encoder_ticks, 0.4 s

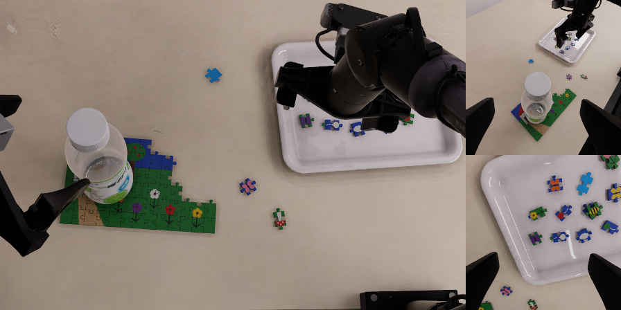R joints 23 103 -54 2 46 32, 282 -187 73, 6 3 -100, -21 -98 -4, 100. L joints -56 43 -41 8 44 -8, 158 131 263, 51 -56 -65, -74 -67 0, 100. Camera -6 4 836, 28 -9 -96, 2 -100 9
2314,3220,1435,2066,2567,2414,100,1410,2541,1578,2137,2545,1954,100

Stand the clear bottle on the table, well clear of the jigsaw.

2323,3263,1412,2067,2583,2429,100,1409,2541,1578,2137,2545,1954,100
